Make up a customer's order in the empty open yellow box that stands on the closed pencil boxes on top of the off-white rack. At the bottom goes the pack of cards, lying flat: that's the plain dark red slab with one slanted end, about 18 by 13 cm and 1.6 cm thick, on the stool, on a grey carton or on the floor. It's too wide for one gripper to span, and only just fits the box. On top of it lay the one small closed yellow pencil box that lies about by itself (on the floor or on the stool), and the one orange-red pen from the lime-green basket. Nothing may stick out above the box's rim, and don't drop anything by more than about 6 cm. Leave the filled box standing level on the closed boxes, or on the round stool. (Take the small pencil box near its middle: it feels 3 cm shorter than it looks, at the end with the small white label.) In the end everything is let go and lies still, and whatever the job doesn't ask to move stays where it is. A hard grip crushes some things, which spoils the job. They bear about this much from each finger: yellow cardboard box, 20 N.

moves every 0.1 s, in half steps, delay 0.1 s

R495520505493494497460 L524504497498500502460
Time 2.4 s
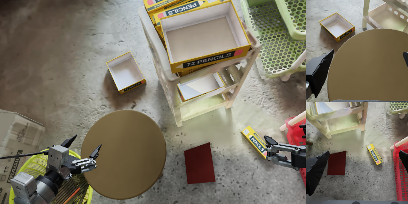C567 R555629277493583555599502510092e634557187 L423665284527560576594500467093e378619140

R490540510487490496460 L545506493496502503460
R491570516478486494460 L585508487496504503460e475490536
R487588519474480491460 L603512485495504505460e470494553
R490604520474480491460 L626518479493508507460
R490610520474480491460e450468598 L631520482494508509460
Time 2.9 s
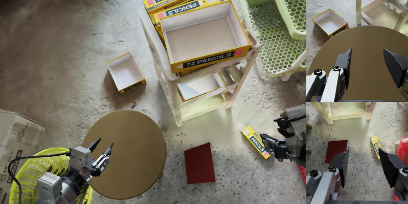C567 R551643280490591541597500524034e630553199 L439668282524564573594503466037e376620149

R493616514472482493473e444472599 L635522483493508507471e484530622
R497614515476484493488 L631528482494508509485
R498618511478486494500 L629536480492508512500
R493618506481488496500e440512588 L631542480492510512500e540546655
R496618501483490497500e435510582 L619554484493510514500
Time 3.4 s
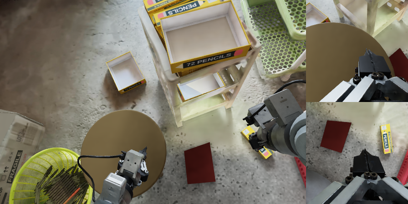C567 R546672283489597519592503540000e617552222 L471676278521571568592509462000e379632179

R498616502487490496500 L613564485491508516500
R500618498489492498500 L605578485489508518500e590546612
R493616495490492500500e441544563 L595588487490510520500e591536596
R492616491492494500500e437542560 L571606488490508520500
R496614493494494499500 L555616489490508522500
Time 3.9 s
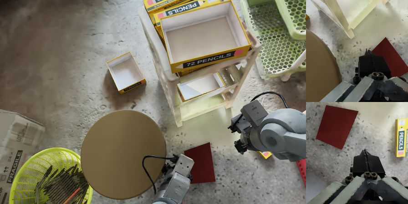C567 R543700282487599508588508547000e603560239 L499694273515578560586519454000e399643207

R495616485494496501500 L526628489491506524500e559516539
R493616485496496503500 L510632490490506522500
R489614484e455574529 L486634491490506522500
R488614482500498502500e452576526 L476632491492506522500
R488604482501498504500 L464620493494504520500e520494529
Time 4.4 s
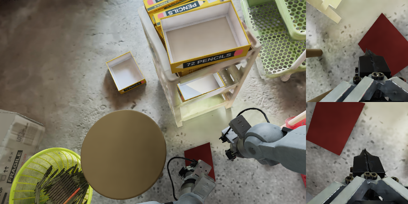C567 R538731279484599505585511551000e592580248 L503729270503585552578531445000e413648215

R494596481 L460608494495504515500e517490533
R493582485500500502500 L459588500496504513500
R489572486503500504500 L463578497496502513500
R494560489e468542504 L471562498498502511500
R494550489e467532507 L473554495497502507500e514488528
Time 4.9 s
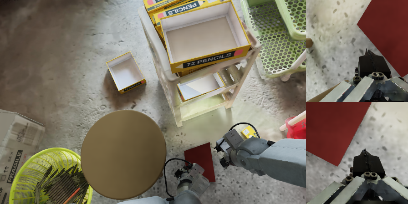C567 R535751274481598505585514551000e585595249 L495750268495587549572537442000e417647219

R497534496502498500500 L477538497e511484534
R501524496 L485522505501502506500
R504512497 L494510499
R502504500 L500504498
hold
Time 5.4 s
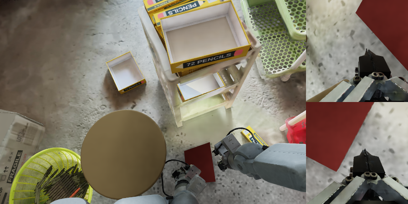C567 R535756273481598506584513552000e581600249 L492756268493587549571539441000e419646222

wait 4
R493530504 L496530503
R487558507 L491556508
R486558503 L493558506
R489546504 L499546506
R485526505 L513528504e530504508
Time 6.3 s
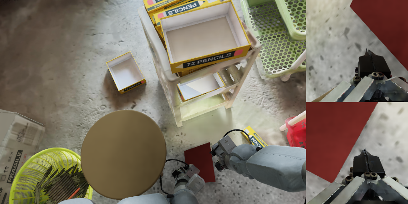C567 R533766274481598506584513552000e576607248 L492765269493587548571539441000e423648222

R482514502 L513516504e525500511
R478504500 L519504504
R477500497 L523498502
R487498496498502502500 L523496493497502496500
R493498495498504502500 L526496487493504493500
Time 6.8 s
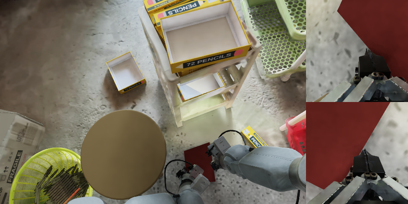C567 R529768274482598507584512552000e572610249 L496768269492587548570539441000e429648223

R502498498496508503500 L540496474488510490500
R507498496495508503500 L552494463485512487500
R514500497495510503500 L564494454480516484500e502480528
R516500497495510503500 L572492451478518484500e505476536
R515500495494510501500 L577490456478520484500
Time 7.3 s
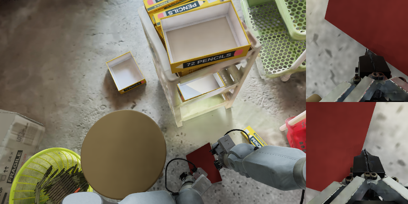C567 R534769274482598505588514546000e574610248 L503769262502593537567526431000e428646227

R517500494492512502500 L578490460480518482500
R517500493493510504500 L575488468482518481500
R514500491493510504500 L577488468480518484500
R512500487492512502500 L576490474480518484500e535480534
R509500486492510502500 L572492483483516485500e537478533
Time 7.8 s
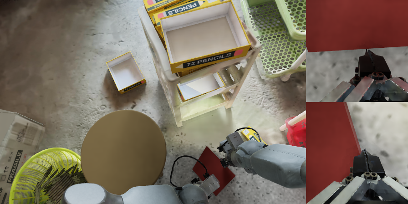C567 R541769275482598503592516537000e576610247 L519769249519597515556501417000e431642232

R509502482492510502500 L569492488485516485500
R508502480490510502500 L573492485485516485500
R507502476490510502500 L564494491487514486500
R508502478492508502500 L551498502487512488500
R506502478494506501500 L535500509493508493500
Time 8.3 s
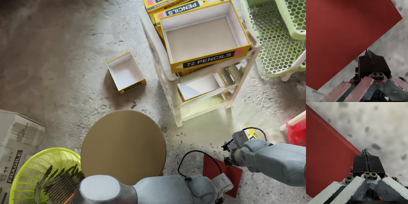C567 R544769274481598500594518528000e577610247 L535768240532595493542480412000e440639237

R504502479494504501500 L525500513497504495500
R507500493e491498504 L516498501
R508498509e485498507 L504500491e500498502
R514486518504484499500 L491488486511506502500e486492509
R521474524512472500500 L480474480519514504500
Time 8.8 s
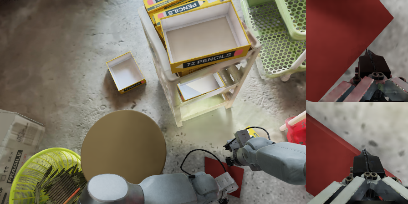C567 R546768275481598499594519530000e577608248 L538768238533594492538479410000e443638239

R534466497513468502500 L472464502521518502500
R544464467513470502500 L464462524517516503500
R537476460506482501500 L468472535513510504500
R531484453504480501500 L471482537513510502500
R537486452511472502500 L462488544517514503500
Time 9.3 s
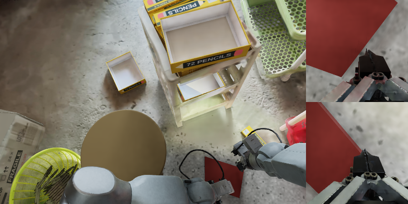C567 R554761271479598505583515554000e582600249 L531761243531595502527493404000e436633243

R538490454506482501500 L464492544515510503500
R532494455504484499500 L471494538513508502500
R527494464508480500500 L473496536513510502500
R531496461508482500500 L469498539513508502500e493476518
R524498469504488501500 L479498527508506500500e497480515
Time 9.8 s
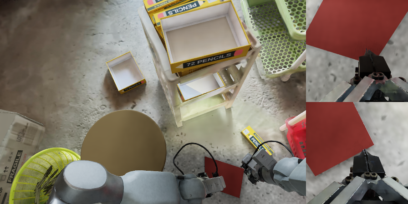C567 R562760260477597508571511570000e585597249 L523760254529595512519506402000e433628246

R518496478504488501500 L482498520509508502500
R517496484506486501500e495496503 L486498519511508502500
R515498483506486499500e491498504 L487498517509506502500
R511498485504488499500 L488498513506506501500
R506498491504490501500 L490498512506504501500
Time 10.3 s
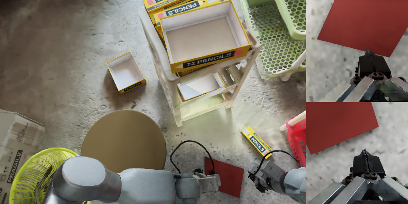C567 R565760256476597509562508578000e585596249 L520760258528594517513513402000e433625248

R507498494504494499500 L492500510
R509498492504490499500 L495500507508506500500
R506498491506484501500 L494498509513508502500
R507498493508482500500 L493498506511508502500
R506500489506484501500 L495498505509508502500
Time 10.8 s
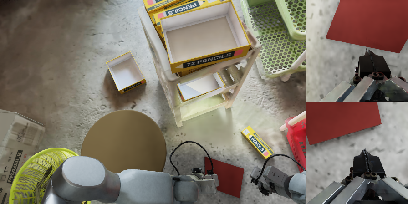C567 R567759255474596512553504585000e585596249 L518760260528593522508521403000e433625248

R502502489502492500500 L497498505506504501500
R503502493
hold
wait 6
R479514488501498504500 L492514520510510500500
R458528474503494505500 L486528540520520500500
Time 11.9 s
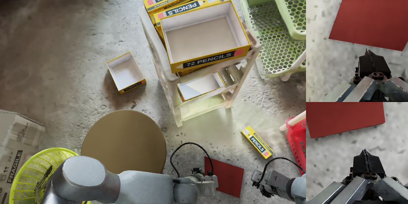C567 R567760253473595513548502588000e584599249 L518760262530592527503527404000e433626248

R457538480503492505500 L485540527521518502500
R471540498503494505500 L496544509517514503500
R484530513 L507532494506508501500e507534474
R486518511 L510520498e498528478
R478506513 L513506502
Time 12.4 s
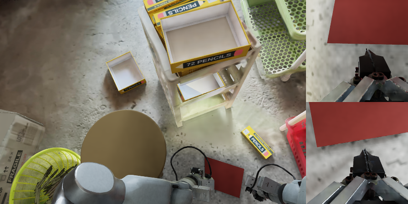C567 R561768250470594513545502589000e581606247 L517768265533588533492538408000e436630245

R474500511 L518502498
R472498512e502496500 L527496494
R474494511e506494501 L527496492
R468488515 L531490492e502514489
R462484516 L536484489e500514488
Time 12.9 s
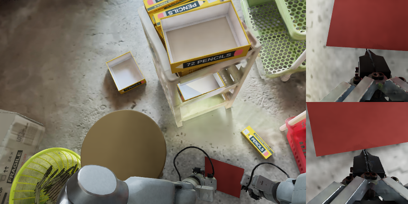C567 R559769251472595512545502589000e581606247 L519768265530589534492538408000e437631244

R463464518503498505500 L534466487
R466446521503498505500 L531448482
R467426521503500505500 L535426481499502494500
R471416518503500505500e523424512 L538414478496504493500
R472444514504498507500e519450504 L540442476496504491500
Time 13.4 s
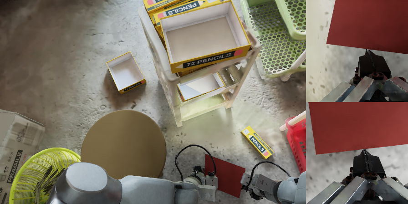C567 R558757251473596512544502590000e582597250 L519757266529589536493539408000e432629245

R469474517504500507500 L537472480496504493500
R464488515504500507500 L532490477497504495500
R467488519504500507500 L533490479497502495500
R468490523504500507500 L533490479497502495500
R468490523504500507500 L533490479497504495500
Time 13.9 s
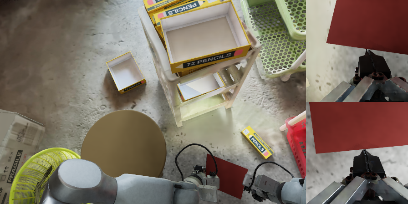C567 R558755250473596511545502589000e584593250 L519755266529589536493539408000e430626247

R468490523504498507500 L533490479497504495500
R468490523506498507500 L533490479497504495500
R468490523506500507500 L533490479497504495500
R467490521504500507500 L533490479497504495500
R467490519504500507500 L533490479496504493500
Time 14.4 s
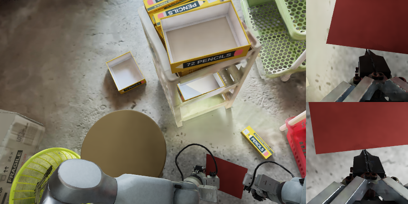C567 R558755250473596511545502589000e584593250 L519755266529589536493539408000e430626247

R467490521504500507500 L533490479496504493500
R467490521504500507500 L533490479497504495500
R467490521504500507500 L533490481497504495500
R467490521506498507500 L533490481497504495500
R468490523506498507500 L533490481497504495500
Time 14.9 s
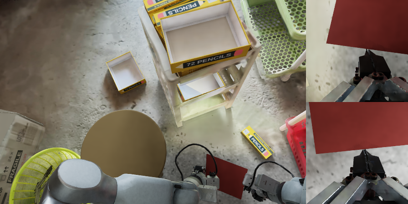C567 R558755250473596511545502589000e584593250 L519755266529589536493539408000e430626247

R467490521504500507500 L533490481497504495500
R467490519504500507500 L533490481497504495500
R467490521504500507500 L533490481499502494500
R467490521504500507500 L533490481499502494500
R467490521504500507500 L533490479497504495500
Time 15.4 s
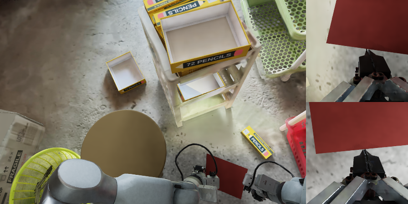C567 R558755250473596511545502589000e584593250 L519755266529589536493540408000e430626247

R470490522506500507500 L534490479496504493500
R470490522506500507500 L534490479496504493500
R467490521504498507500 L533490479497504495500
R467490519504498507500 L533490479497504495500
R467490521504498507500 L533490479497504495500
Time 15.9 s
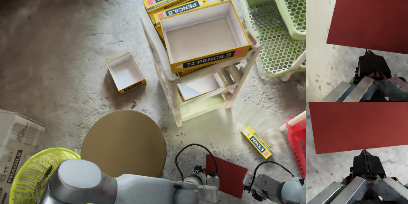C567 R558755250473596511545502589000e584592250 L519755266529589536493539408000e430626247

R467490521506498507500 L533490479497504495500
R466468523506500507500 L531470482496504493500
R466448523504500509500 L531448482496504493500
R463418530504500509500 L527418482496502493500
R464398532504500509500 L527396482496504493500
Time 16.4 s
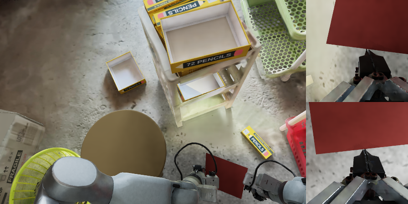C567 R557749251472595512545502589000e585586250 L518749266529589536493539408000e427623248

R458378537504500509500 L524376485496504491500e468426533
R457368537504500509500 L522366487498504490500e468414535
R453362540506500509500 L516362489498506490500
R452362536506500511500e522376465 L515364485496506491500
R454360536504500511500e523380454 L516360489496506491500
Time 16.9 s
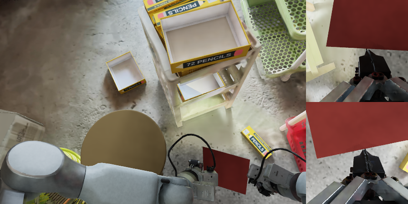C567 R554721257471595513546502589000e588560248 L514721269529589536494539408000e417604254

R454360536504500511500 L514360491498506490500e484378524
R451360539504498511500 L510362490500506492500e487374515
R454360536504498511500 L510362490500506492500
R455360538506500511500 L510362490498506492500
R454360536506500511500 L511362494498506492500e478376482
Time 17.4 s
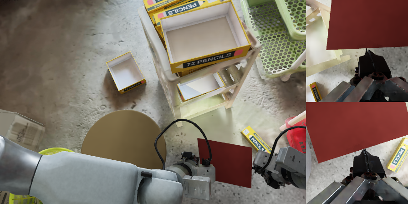C567 R551686264468594514548503588000e591529232 L509686271531589534496538407000e408572255

R453360532504498511500e509412413 L510360498500506492500
R453360530504498511500e508422409 L508364498502506491500
R450360535506498511500 L506362501502504491500e476382450
R449358533506496511500 L505362503503504493500e478382439
R451360530504496509500 L505364503503504493500
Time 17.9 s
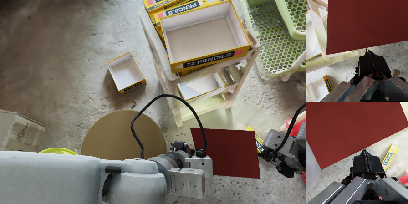C567 R547658269466593515549505587000e590511214 L505657273533588534496537407000e401547246

R449358533504498509500 L505364505503504493500
R451358539506496511500e497466425 L506362509503504493500e477412417
R448358537507496513500e503474432 L502362512505504493500
R446360546507496513500 L500366529505504493500
R446364554504496511500 L500370539505502493500e490448433
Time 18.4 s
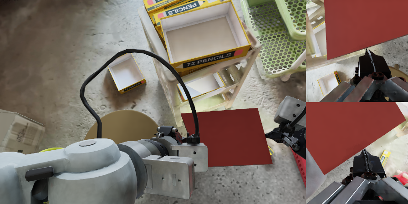C567 R543624277463592516550506586000e587501198 L501624275535588533495537407000e394525227

R447376570504496511500 L502378563505500493500e504452448
R450388586504496511500 L505390576505502493500
R452414604502496510500 L509414596505502493500
R452434614502496510500 L512432608505502493500
R453458622500496512500e479536596 L513458616503502493500e550478527
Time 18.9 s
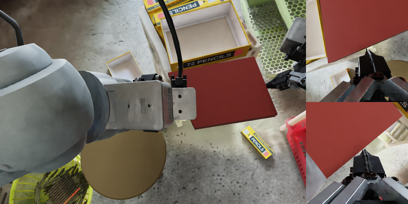C567 R539604297461591517551506586000e581500202 L498603292536587535497538408000e396518220

R454474624500496512500e482550604 L516476617503502493500e559484537
R452488624502496510500 L516488619
R452490624502494508500 L518492621
R455492611502494508500 L520494610
R455494599502494508500 L520494600503504495500
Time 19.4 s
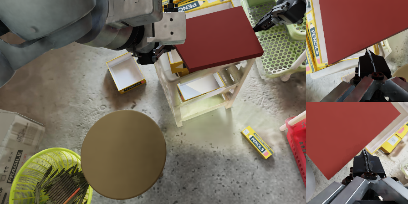C567 R538602329460590517552507585000e574513227 L497602322537586535497539408000e408518231

R454500577502494508500 L524500579501504496500
R455510562502494508500e483568558 L523508563
R457512537500494508500e494554540 L526512540501504496500
R455512521500494510500 L525512522501504496500
R458500504500494508500 L527502505501504496500
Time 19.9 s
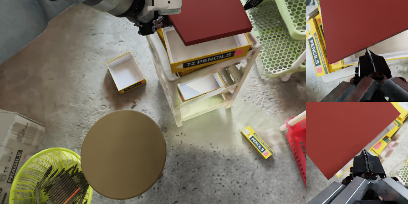C567 R537607346459590518552506585000e570529242 L496607339537586535498539408000e416523241

R458492496499494506500 L528494496501504496500e501508506
R460488492499494506500 L529488494501504496500e501504504
R459490490499494506500 L529488492501506496500
R459490490498494509500 L529486492501506496500
R459488490498494509500 L531486492501504496500
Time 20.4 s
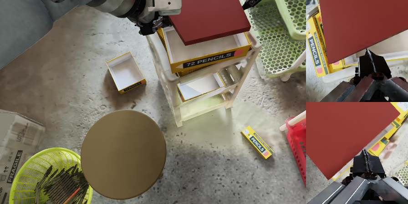C567 R537608347459590518552506585000e569530243 L496608341536586536498539408000e416525242

R460488492499494506500 L531486492501504496500
R460490492499494506500 L531488492501506496500
R460490492499494506500 L531488492501506494500
R459490490499494506500 L531486490501506494500
R459490490500494508500 L531486490501504496500
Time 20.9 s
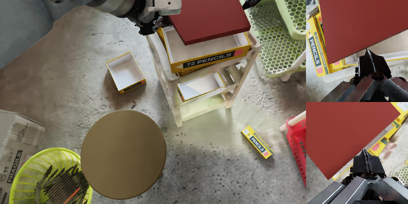C567 R537608347460590518552506585000e569531244 L496608341537586536498540408000e416525242

R460488492500494508500 L531486492501504496500
R460488492498494509500 L531486492501506496500
R462488491498494509500 L531486492499506496500
R462490491499494506500 L531486492499506496500
R462490491499494506500 L531486492501504496500
